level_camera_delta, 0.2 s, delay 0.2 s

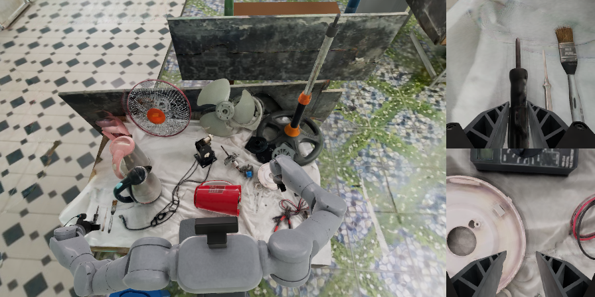R 279 1264 538, 11 99 2, 21 0 -98, 29. L -699 1284 339, -8 85 52, 100 7 4, 18. Camera 1329, -2 85 52, 100 2 0

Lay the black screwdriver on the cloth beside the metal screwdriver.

R502510498500500500496 L500508500500500500482
